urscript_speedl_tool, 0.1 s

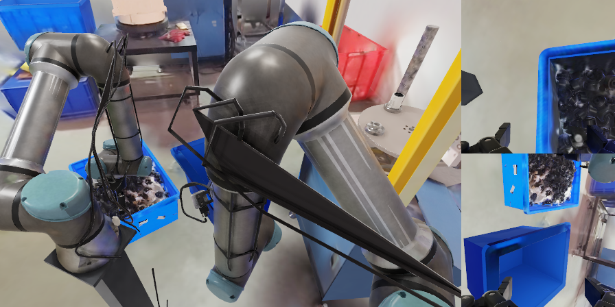R -56 658 597, -21 64 74, -35 -76 55, 87. L -495 954 710, -8 95 -31, -55 22 81, 88. Camera 1236, 0 66 75, 100 0 0

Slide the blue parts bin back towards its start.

speedl(in_tool([0.000, 0.000, 0.000, 0.00, 0.00, 0.00]), a=5) # right
rq_move(1) # right
speedl(in_tool([0.002, -0.006, 0.011, 0.00, 0.00, 0.00]), a=5) # left
rq_move(1) # left
